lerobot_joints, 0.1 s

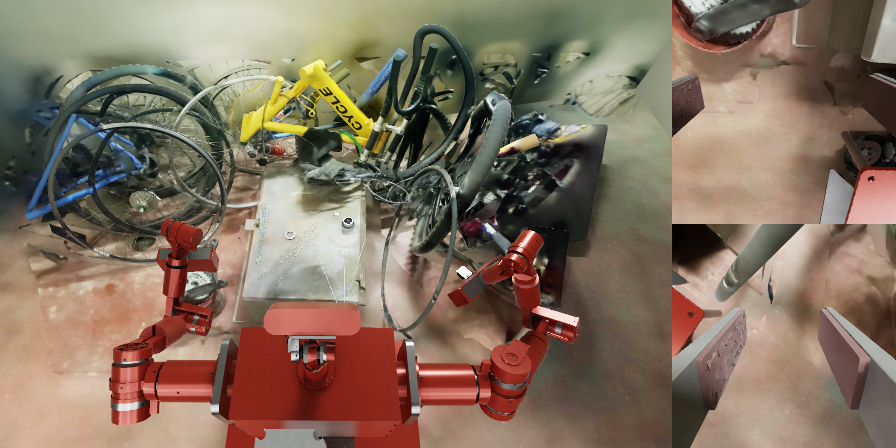R joints 154 -48 -99 -112 84 139 12, 312 -396 236, 21 15 -97, 62 -79 1, 42. L joints -122 -88 103 -111 -14 141 -22, 391 414 138, -1 0 -100, 4 -100 0, 94. Camera -190 -42 1325, 56 1 -83, 1 -100 0
{"right_j1.pos": 153.6, "right_j2.pos": -47.9, "right_j3.pos": -99.4, "right_j4.pos": -112.5, "right_j5.pos": 83.8, "right_j6.pos": 139.4, "right_j7.pos": 12.2, "right_grip.pos": 45, "left_j1.pos": -122.0, "left_j2.pos": -87.7, "left_j3.pos": 102.7, "left_j4.pos": -110.6, "left_j5.pos": -13.8, "left_j6.pos": 141.2, "left_j7.pos": -22.2, "left_grip.pos": 100}

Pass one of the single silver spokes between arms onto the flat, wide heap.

{"right_j1.pos": 152.4, "right_j2.pos": -45.6, "right_j3.pos": -94.9, "right_j4.pos": -111.7, "right_j5.pos": 91.3, "right_j6.pos": 135.7, "right_j7.pos": 17.6, "right_grip.pos": 21, "left_j1.pos": -122.0, "left_j2.pos": -87.7, "left_j3.pos": 102.7, "left_j4.pos": -110.6, "left_j5.pos": -13.8, "left_j6.pos": 141.2, "left_j7.pos": -22.2, "left_grip.pos": 100}
